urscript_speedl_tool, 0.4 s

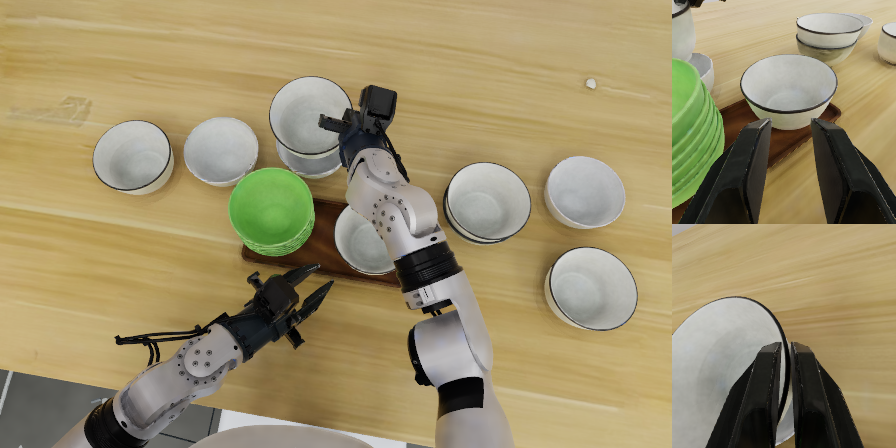R 22 564 349, -13 52 84, 94 34 -6, 6. L -21 595 129, 71 31 63, 66 -1 -75, 24. Camera 693, 0 95 32, 100 0 0

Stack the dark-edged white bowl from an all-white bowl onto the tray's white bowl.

speedl(in_tool([-0.001, -0.001, -0.001, 0.00, 0.00, 0.00]), a=5) # right
rq_move(255) # right
speedl(in_tool([0.000, 0.000, 0.000, 0.00, 0.00, 0.00]), a=5) # left
rq_move(181) # left
